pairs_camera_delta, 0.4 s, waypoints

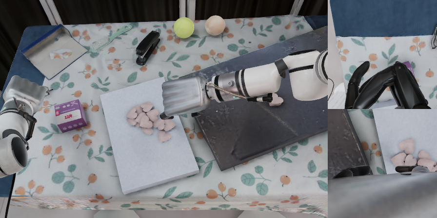R 48 15 759, 6 52 85, -99 10 1, 44, tips -14 92 126, -24 130 141, -27 82 85, -45 82 84, -55 84 62. L -338 19 756, -4 61 79, 7 -79 61, 51, tips 31 87 124, 48 130 135, 39 81 78, 58 80 75, 65 81 53. Camera 740, -7 -50 -86

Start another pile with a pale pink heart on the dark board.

R: position x=-42 y=+38 z=+2 rotation rx=+0.3 ry=-4.6 rz=-8.9 grip=-1 thumb thumb_x=+0 thumb_y=+0 thumb_z=+0 index index_x=+0 index_y=-1 index_z=+0 middle middle_x=+0 middle_y=+0 middle_z=+0 ring ring_x=+0 ring_y=+0 ring_z=+0 little little_x=+0 little_y=+0 little_z=+0 | L: position x=+0 y=+0 z=+0 rotation rx=+0.0 ry=+0.0 rz=+0.1 grip=+4 thumb thumb_x=+0 thumb_y=+1 thumb_z=-1 index index_x=+0 index_y=-1 index_z=+0
